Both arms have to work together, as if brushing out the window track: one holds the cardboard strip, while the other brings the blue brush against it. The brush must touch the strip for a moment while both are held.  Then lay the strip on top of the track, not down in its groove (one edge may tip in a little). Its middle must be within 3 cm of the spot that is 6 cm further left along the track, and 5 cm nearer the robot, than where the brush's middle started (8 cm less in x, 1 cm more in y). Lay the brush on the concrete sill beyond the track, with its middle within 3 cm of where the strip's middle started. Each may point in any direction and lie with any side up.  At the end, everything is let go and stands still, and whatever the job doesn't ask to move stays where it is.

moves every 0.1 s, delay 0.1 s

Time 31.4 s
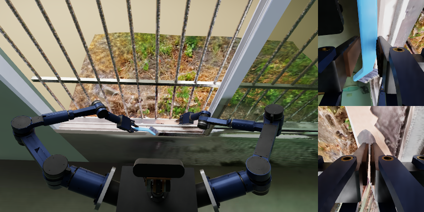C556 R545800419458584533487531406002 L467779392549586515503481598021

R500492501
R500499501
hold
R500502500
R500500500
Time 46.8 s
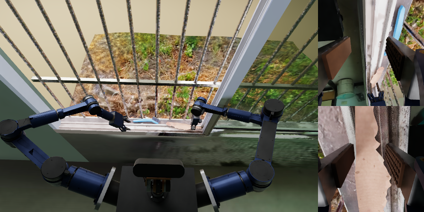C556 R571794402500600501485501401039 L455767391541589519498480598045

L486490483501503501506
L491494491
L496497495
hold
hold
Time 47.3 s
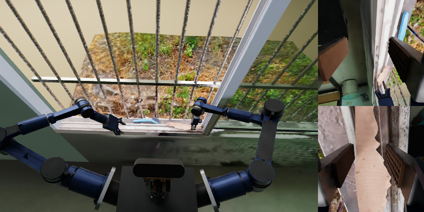C556 R571794402500600501485501401039 L448762383540590519503479598051

hold
R499501501
R499502501
hold
R500502500
R500503500
R500502500
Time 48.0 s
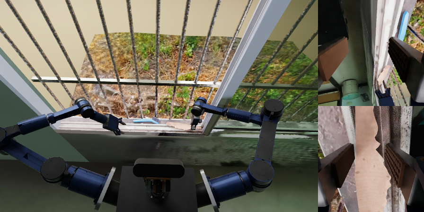C556 R571794403500600501485501401039 L448762383540590518503479598051

R500502500
R500503500
R500502500
R500500500
hold
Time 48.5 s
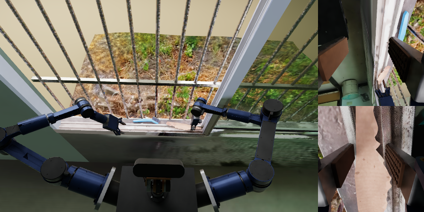C556 R571795403500600501485501401039 L448762383540590518503479598051

hold
hold
R500500500500500500514
R500500500500500500512
R500500500500500500509
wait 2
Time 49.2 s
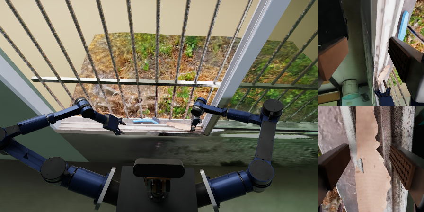C556 R571795403500600501485501401050 L448761383540590518503479598051

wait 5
R500496500
R500491500
R500483500
R500477500
R499471493
R498467485
R497469476
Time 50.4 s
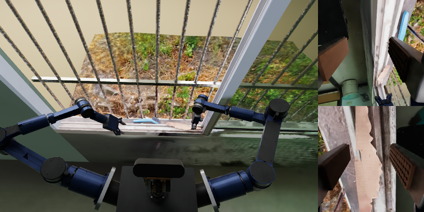C556 R571784400500600501485501401050 L448761383540590518503479598051

R496473469
R496480470
R496486473
R498492482
R499495489
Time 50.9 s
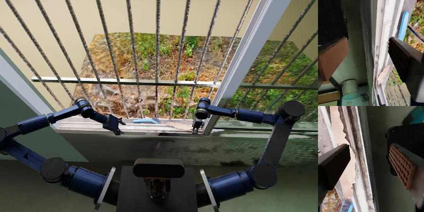C556 R568773385500600501486501401050 L448761383540590518503479598051

R499498495
hold
hold
hold
hold
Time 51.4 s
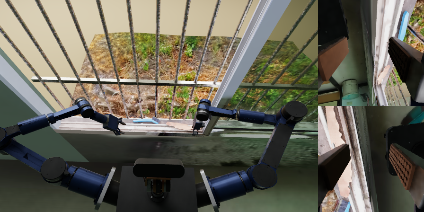C556 R568772383500600501486501401050 L448761383540590518503479598051

hold
hold
hold
hold
hold
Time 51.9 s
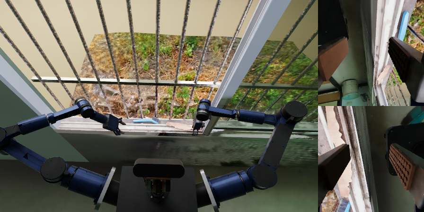C556 R568772383500600501486501401050 L448761383540590518503479598051

hold
hold
hold
hold
hold
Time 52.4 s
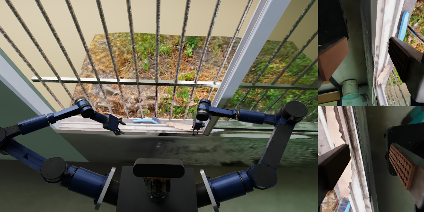C556 R568772383500600501486501401050 L448761383540590518503479598051

done
